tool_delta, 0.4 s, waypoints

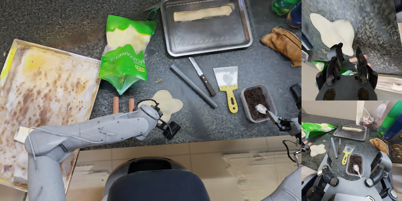R 453 826 134, -37 27 89, 92 1 38, 121. L 6 1033 109, 14 97 18, -59 23 -78, 36. Camera 1082, 0 99 17, 100 0 0

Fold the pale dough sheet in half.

L499498501500499501499
